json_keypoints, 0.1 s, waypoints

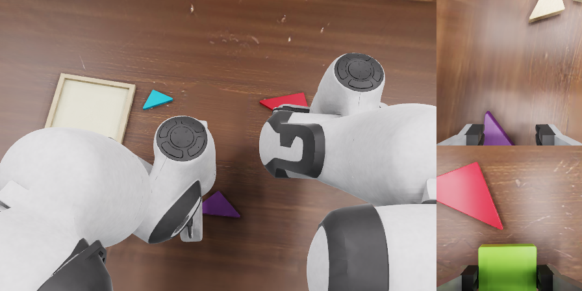R 524 -184 56, 0 1 -100, -3 -100 -1, 47. L 401 45 53, 1 0 -100, 99 15 1, 44. Camera 149 -34 1020, 34 4 -94, 12 -99 0
{"right": {"points": [524.4, -184.5, 176.5, 525.1, -150.0, 56.7, 522.8, -217.4, 56.2]}, "left": {"points": [400.0, 44.9, 172.9, 433.4, 49.3, 53.3, 369.6, 39.8, 52.6]}}

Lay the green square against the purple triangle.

{"right": {"points": [487.1, -163.7, 183.6, 487.5, -133.0, 63.4, 486.0, -195.6, 63.7]}, "left": {"points": [398.4, 70.0, 189.9, 431.4, 70.5, 70.0, 366.2, 70.4, 69.8]}}
